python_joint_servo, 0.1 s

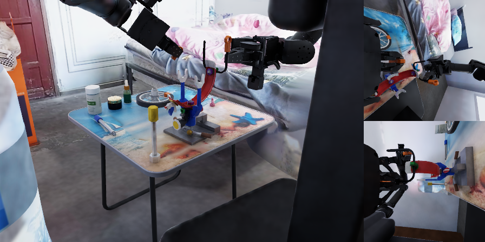R joints -43 -60 106 -90 123 53 -40, 295 -109 237, 1 100 2, -100 1 0, 5. L joints -66 39 -91 -86 37 -1 -53, 431 -11 253, -21 -77 -60, -92 36 -14, 12. Camera -349 657 461, 69 -61 -40, -66 -75 0
right.servo_j([-0.756, -1.053, 1.850, -1.572, 2.152, 0.930, -0.700])
right.gripper.move(0.005)
left.servo_j([-1.154, 0.678, -1.582, -1.506, 0.642, -0.010, -0.933])
left.gripper.move(0.012)

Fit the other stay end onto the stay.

right.gripper.move(0.000)
left.servo_j([-1.141, 0.711, -1.580, -1.570, 0.776, -0.035, -0.844])
left.gripper.move(0.000)
